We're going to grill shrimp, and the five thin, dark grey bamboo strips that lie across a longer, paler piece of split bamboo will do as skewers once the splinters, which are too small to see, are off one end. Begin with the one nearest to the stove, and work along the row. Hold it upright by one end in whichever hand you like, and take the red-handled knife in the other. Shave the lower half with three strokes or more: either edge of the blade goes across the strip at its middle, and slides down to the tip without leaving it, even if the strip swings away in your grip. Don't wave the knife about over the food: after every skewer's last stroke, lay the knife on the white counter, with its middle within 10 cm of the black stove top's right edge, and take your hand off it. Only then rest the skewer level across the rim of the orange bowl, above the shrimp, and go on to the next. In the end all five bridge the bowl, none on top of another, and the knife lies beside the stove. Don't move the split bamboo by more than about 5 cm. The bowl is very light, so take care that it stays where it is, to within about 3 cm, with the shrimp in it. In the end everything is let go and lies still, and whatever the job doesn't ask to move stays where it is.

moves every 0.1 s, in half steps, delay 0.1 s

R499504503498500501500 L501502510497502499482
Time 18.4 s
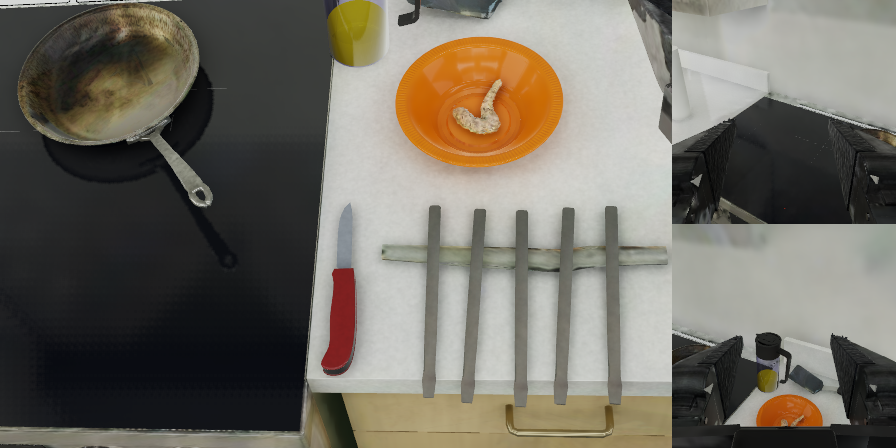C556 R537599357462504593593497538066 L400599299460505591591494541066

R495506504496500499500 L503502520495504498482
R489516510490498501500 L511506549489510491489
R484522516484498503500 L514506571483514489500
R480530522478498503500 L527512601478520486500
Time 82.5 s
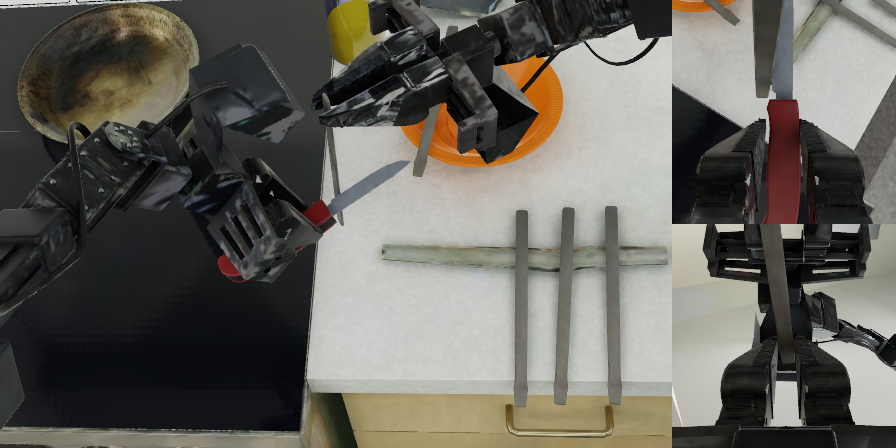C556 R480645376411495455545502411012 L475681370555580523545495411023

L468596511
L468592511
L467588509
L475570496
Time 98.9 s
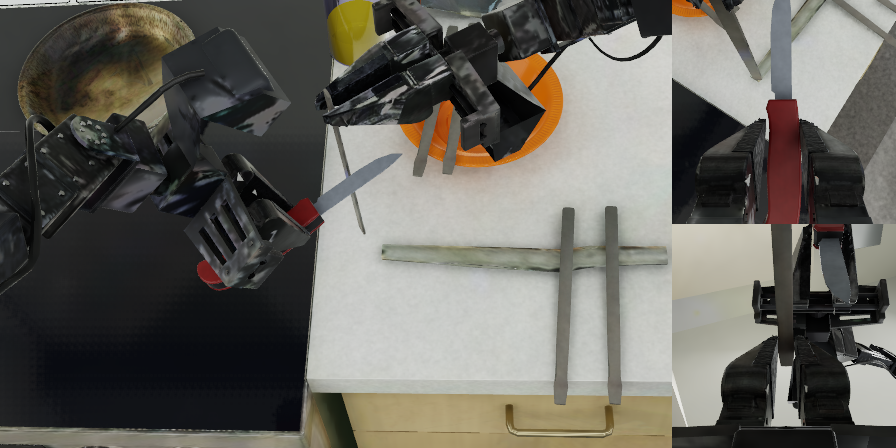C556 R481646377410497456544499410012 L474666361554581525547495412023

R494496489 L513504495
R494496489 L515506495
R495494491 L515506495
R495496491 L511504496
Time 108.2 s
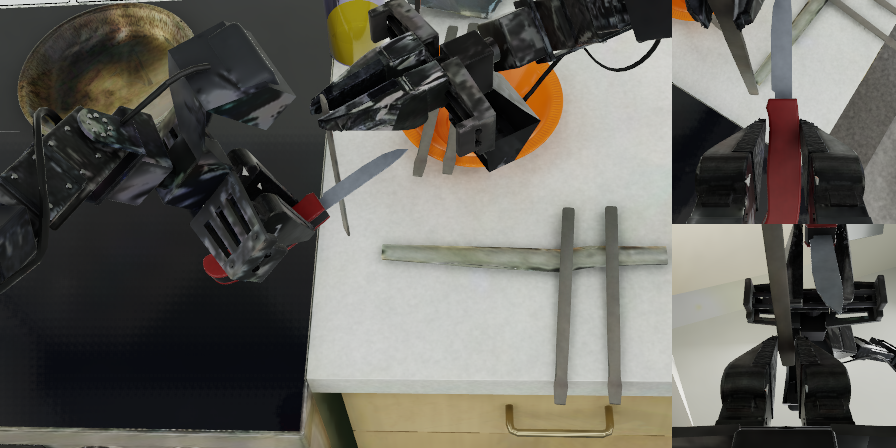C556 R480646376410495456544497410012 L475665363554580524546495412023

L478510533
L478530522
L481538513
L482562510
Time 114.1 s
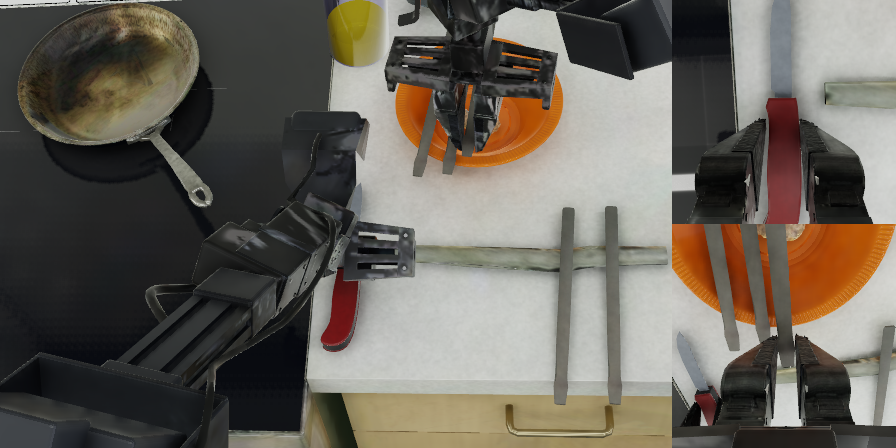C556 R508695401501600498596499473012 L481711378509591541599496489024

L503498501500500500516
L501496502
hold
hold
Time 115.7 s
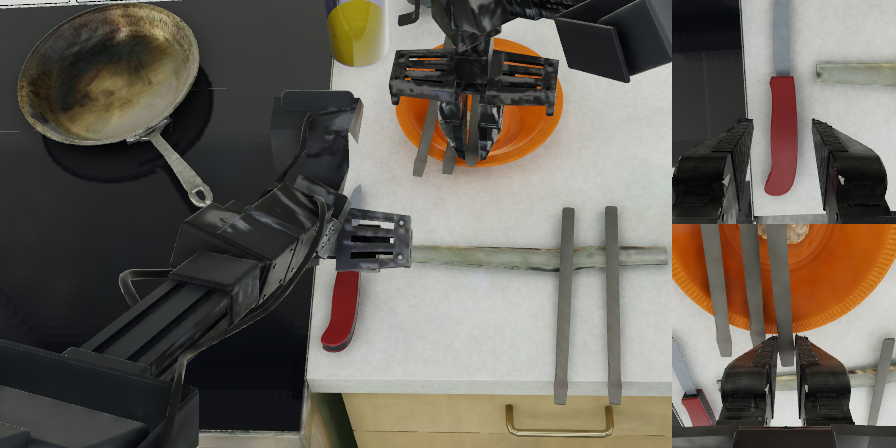C556 R509699401500600497598499480012 L480699373508591540599496489041

R506508500 L499482504
R506506500 L502480506
R506506500 L501482504
R506506500 L501484504
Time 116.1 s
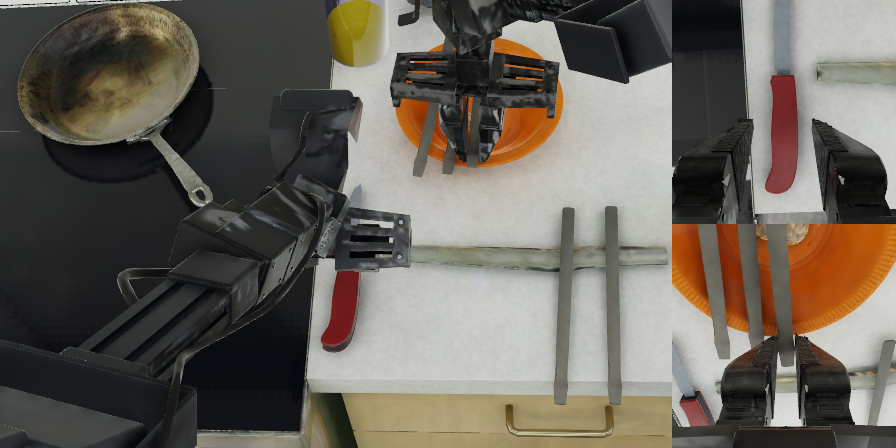C556 R509700401501600497598499480012 L480699373508591540599496489041

R504504501 L501490504
R504502499
hold
hold
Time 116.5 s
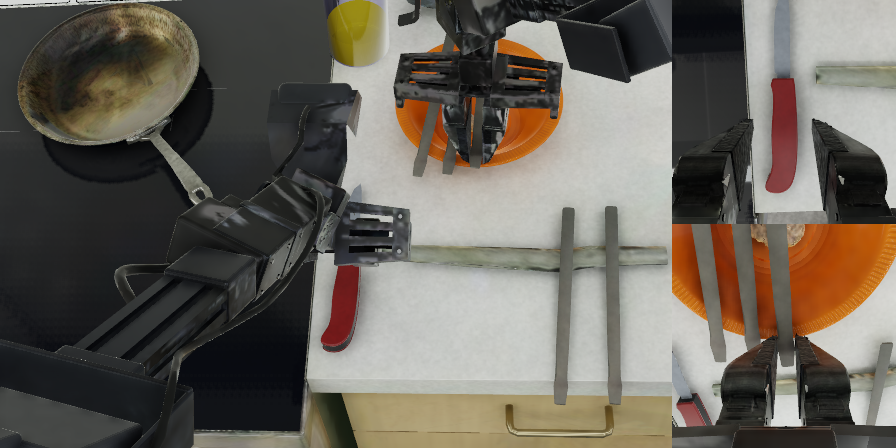C556 R510700401500600497598499480012 L480697373508591541599496489041

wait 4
R500500500499500498514
R499500498497500499509
R500500500500500500507
hold
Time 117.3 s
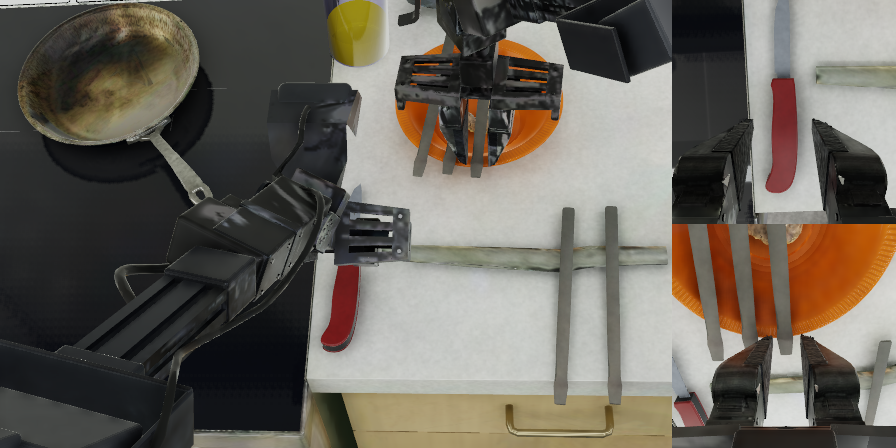C556 R510700401501600496598498480020 L480697373508591541599496489041

R497500503
R498500501
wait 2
R500488500
R500478500
R506456475 L499508503
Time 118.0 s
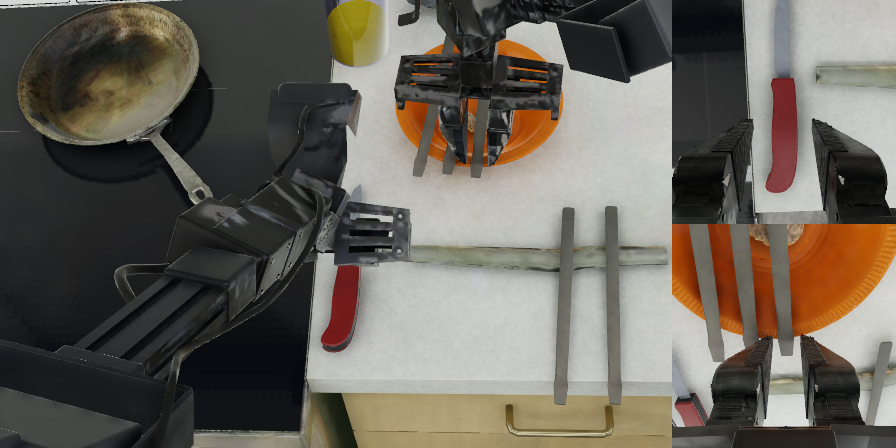C556 R510700401501600496598498480020 L480697373508591541599496489041

R508434451 L498512505
R515436414503498501500 L497528510
R518454381503496501500 L496544514
R521482359501494502500 L495552510
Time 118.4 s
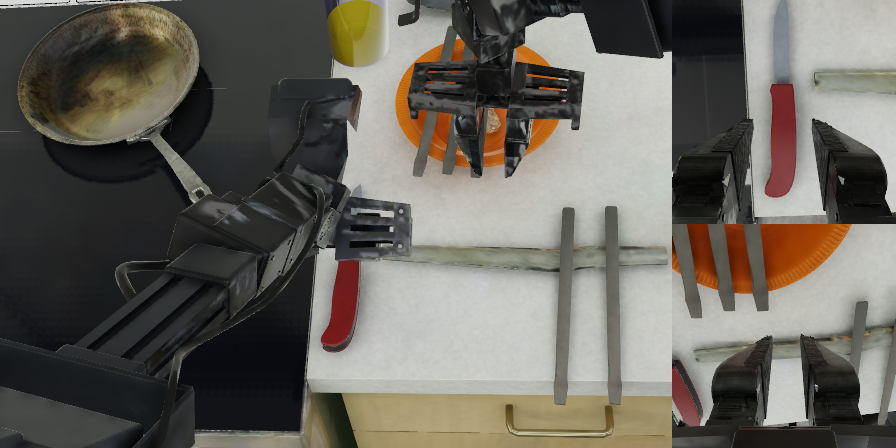C556 R514694390501600495598498480020 L481697375509590542599495489041

R523500352501494502500 L492548507
R527518351501494502500 L491534503
R528530350 L492528501
R526546362501496502500 L491524499
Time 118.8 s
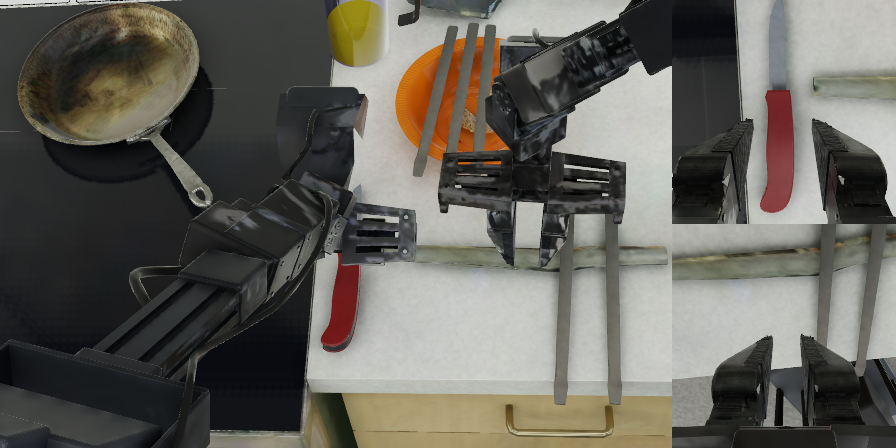C556 R519695365501600495598498483020 L481701376509590542599495489041

R525558371 L491524499
R518552407500496500500 L490524497
R515546433 L490524497
R513532457 L489518500
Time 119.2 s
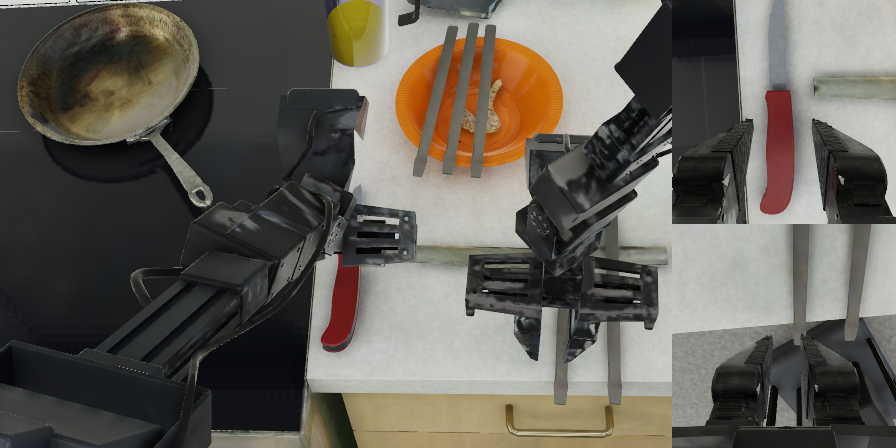C556 R522703348499600498599500485020 L481702376509591542599496489041

R511520471495500498500 L492512501
R509512478495500498500 L498504501
R509510478494500496500
R509510478494498496500
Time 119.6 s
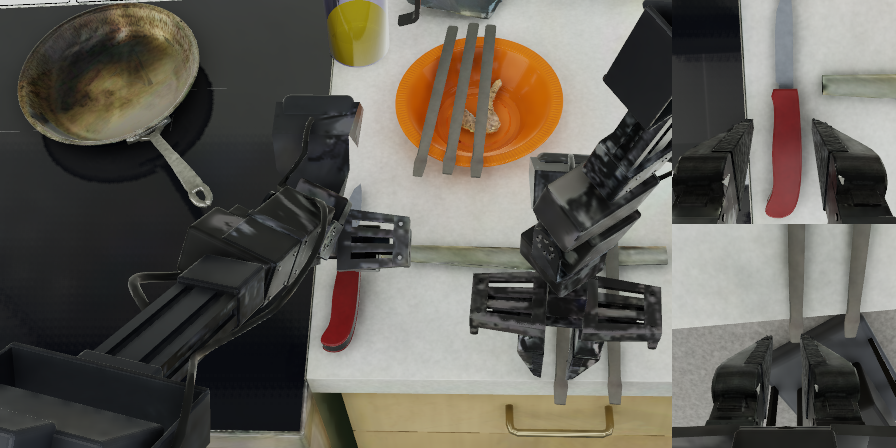C556 R522705346499600498599501484020 L480704376508591541599496489041

R510510480494498496500
R507508483
R503502490
R502502495
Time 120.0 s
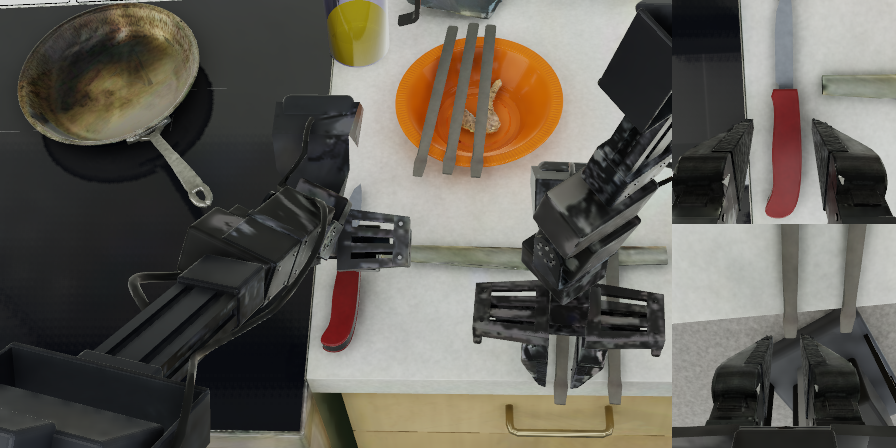C556 R523706344500600496599499485020 L480704376508591541599496489041

hold
hold
hold
hold
R500508500500500500512 L501506502
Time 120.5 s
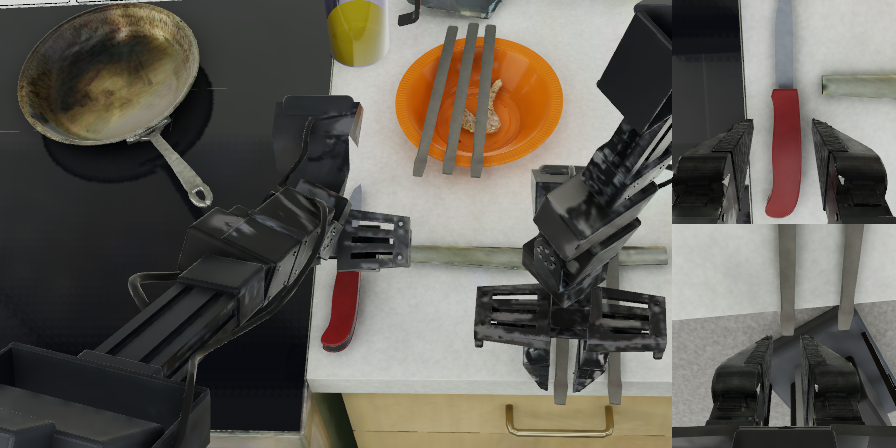C556 R523706343501600495599498485020 L480704376508591541599496489041

R502518499500502500512 L505514502
R501524502503502501507 L506518504
R500524506 L504520505
R498520507 L504520505
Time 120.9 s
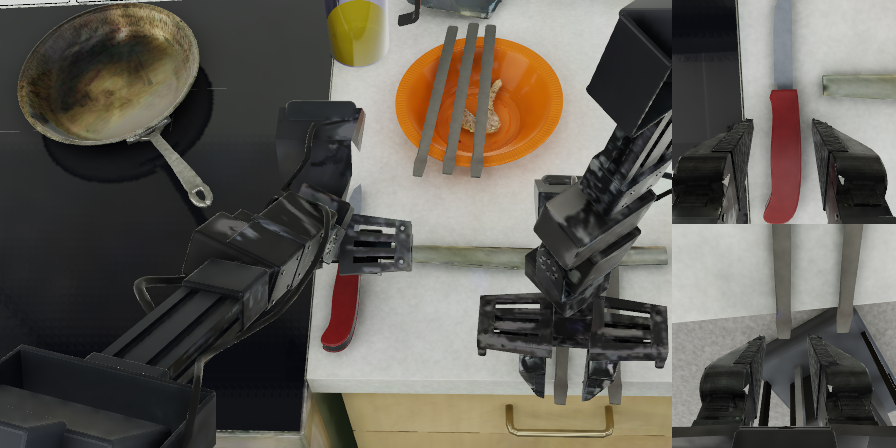C556 R524710342501600495599498485031 L480707376508591541599496489041

R499520509 L504520505
R496516514 L503518508
R496514518 L503518508
R497506522 L500510506
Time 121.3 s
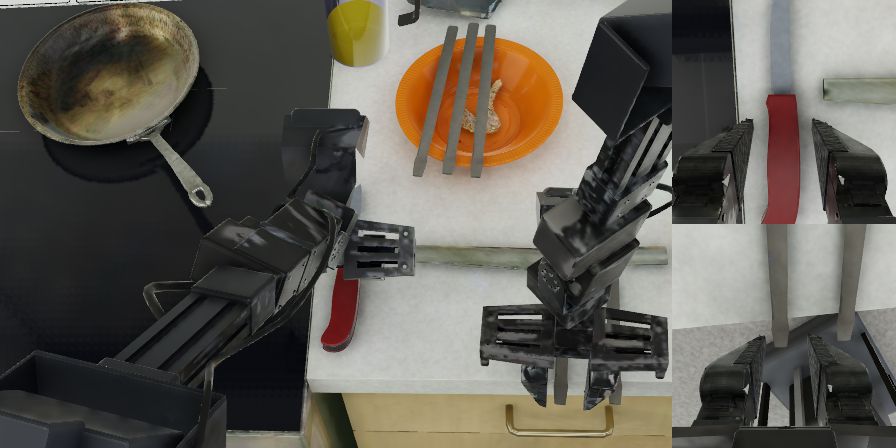C556 R524713342502600495599498485031 L481710377508591541599496489041

R498502524 L501504504
R496500520
R497500516
R496498514
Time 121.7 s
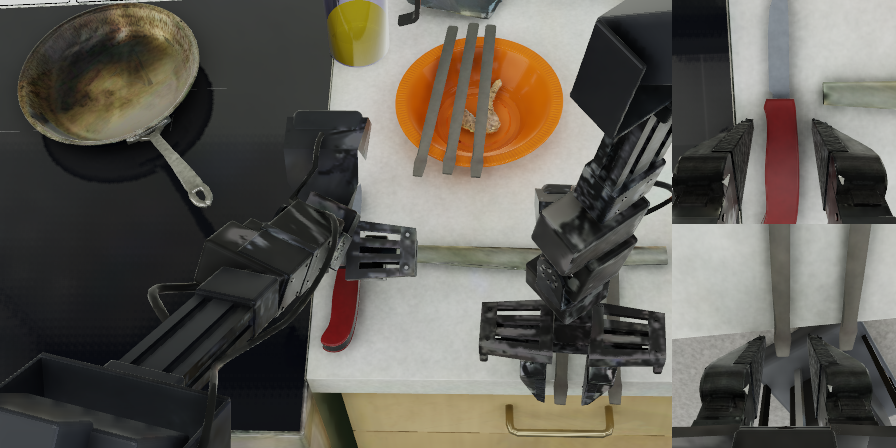C556 R524713343501600495599498485031 L481711378508591541599496489041

R498498513
R496498514
R496498514
R497500510
R498500507
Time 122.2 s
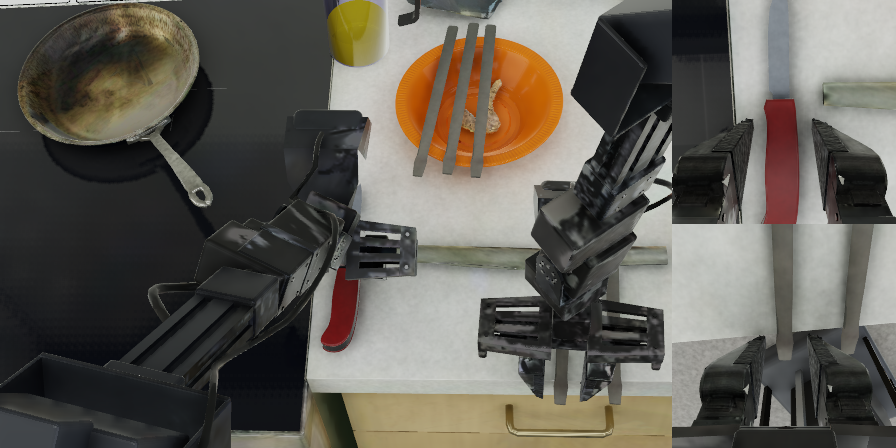C556 R524713344501600496599498485031 L481711378508591541599496489041

hold
hold
hold
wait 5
R501500502500500500468 L500500500500498500460
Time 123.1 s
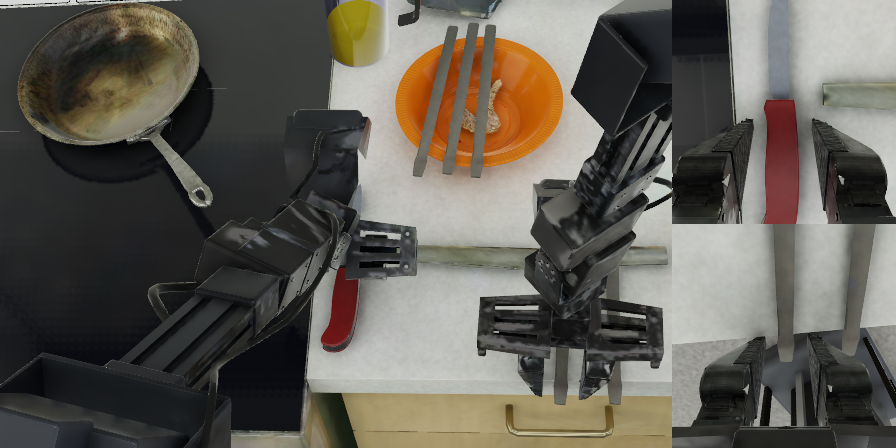C556 R524713345501600496599498485031 L481711378508591541599496489041

R499500503500500500468 L498504501500500500460
R500500500500500500481 L499506498500500500474
R500498500500500500489 L499504498499498498478
R498498501500500500489 L499504498500500500478
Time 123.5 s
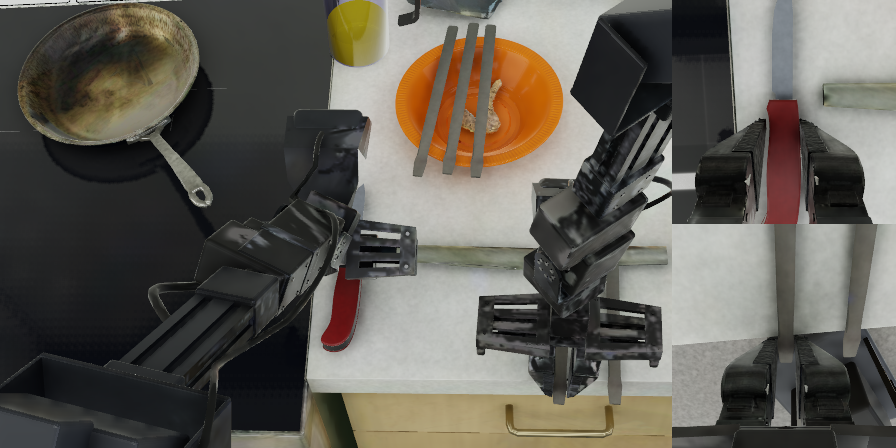C556 R524713345501600496599499485012 L481711378508591541599496489023

R500500500500500500489 L497504499500498500478
R494484502496502501490 L499492496500500500490
R490468501493504505490 L498482494
R469428509484510514490 L491454486499508498490
R450396513474516522490 L483426481501514497490
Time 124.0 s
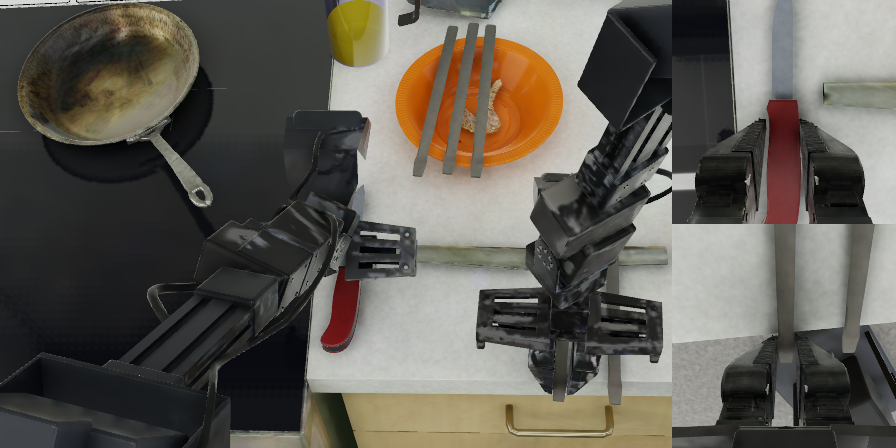C556 R523711345499600492599499483012 L481711377509591540599496488023

R433378521464522531490 L472402480507520495490
R426376524457524536490 L465392478510524492490
R423380529454526539490 L460398470510528492490
R422382531452524540490 L457404462510530492490
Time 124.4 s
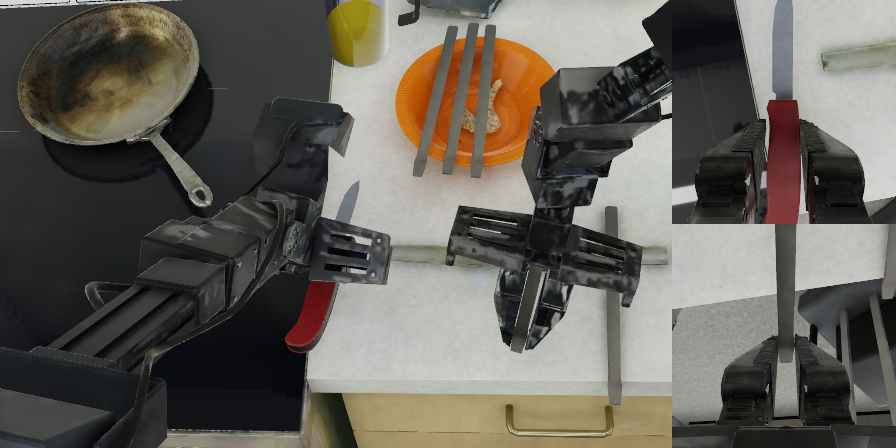C556 R512690350477592469593512466012 L475697371518590540595495469023

R426386536452522540490 L458410458509532490490
R429392539452522540490 L460416457509534489490
R435406538452524538490 L464424457507532489490
R440410540452524538490 L466430457506532487490
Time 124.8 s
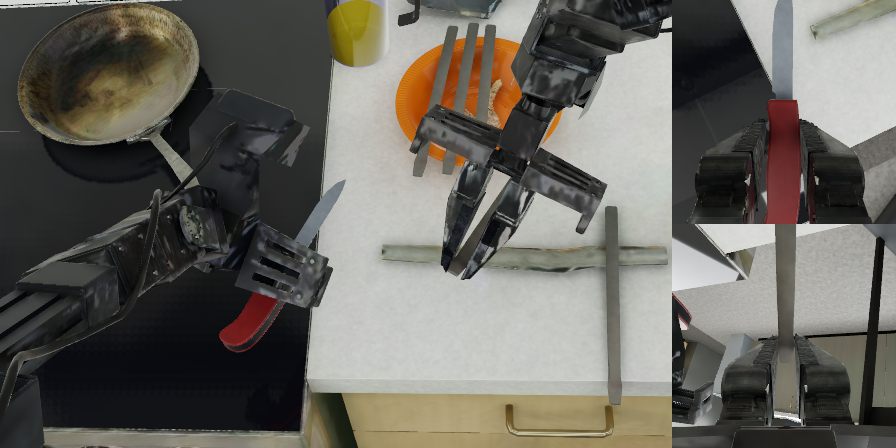C556 R502673358454575453584520450012 L468686364529588539585495448023

R443414543451522540490 L475434460507534489490
R446416544451522540490 L480438460505534490490
R448422546452522540490 L491442467505534490490
R451426547452522540490 L500444470505536490490
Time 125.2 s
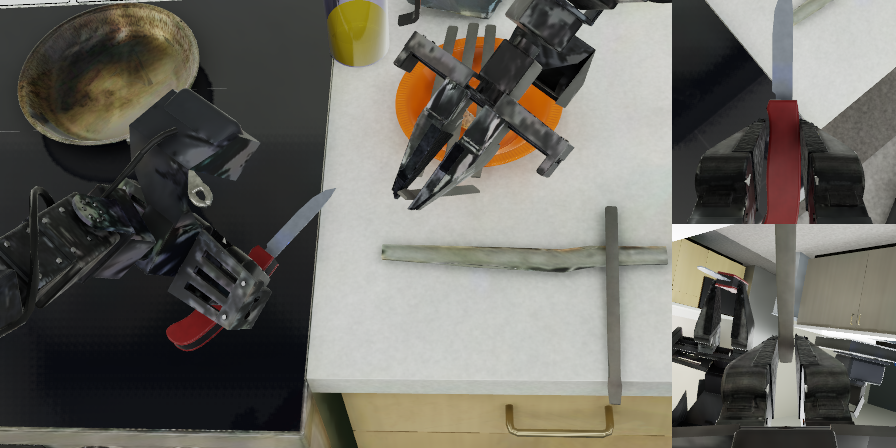C556 R492658368430543443568518429012 L463676357542584533568494427023

R454432544453524542490 L523448486505536490490
R455436541453524542490 L540450499505536490490
R455442528455524541490 L560458519506528492490
R453446516456522539490 L574468531504520494490
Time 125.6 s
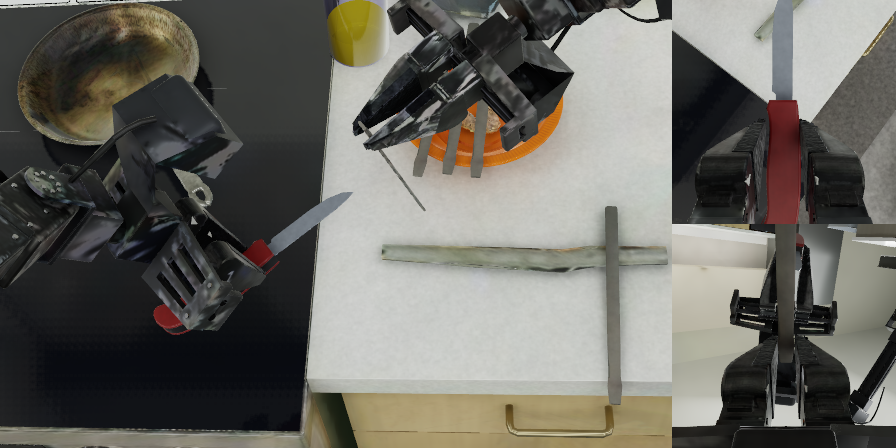C556 R486650376415510449552509415012 L466668357552581526552494415023

R458460502468514530490 L571488526501514497490
R462472483478508522490 L559496518499508498490
R473482478488502513490 L534500507
R483488481492498507490 L518500502
